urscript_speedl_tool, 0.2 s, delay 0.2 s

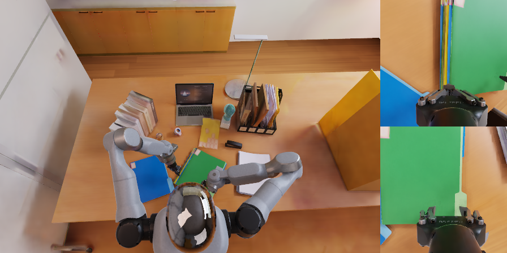R 122 1306 340, -6 100 7, 88 9 -47, 61. L -65 1310 434, 27 94 -21, 83 -34 -44, 0. Camera 1361, 1 85 53, 100 -1 0

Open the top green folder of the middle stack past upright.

speedl(in_tool([0.002, 0.003, 0.015, 0.00, 0.00, 0.00]), a=5) # right
rq_move(104) # right
speedl(in_tool([0.004, 0.006, 0.021, 0.00, 0.00, 0.00]), a=5) # left
rq_move(255) # left
